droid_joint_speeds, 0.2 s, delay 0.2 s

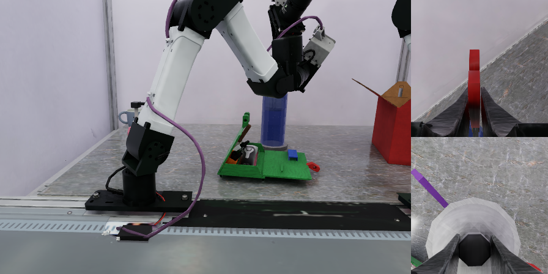R joints 37 114 129 -55 13 10, 426 -22 314, 73 28 -62, 36 -93 1, 22. L joints -55 113 65 58 -29 37, 397 -84 232, 89 -43 14, -30 -79 -53, 7. Camera -551 157 300, 96 4 -26, 4 -100 0

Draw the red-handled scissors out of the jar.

[0.00, 0.00, 0.00, 0.00, 0.00, 0.00, 1.00, -0.23, 0.25, 0.40, -0.16, -0.23, 0.11, 1.00]
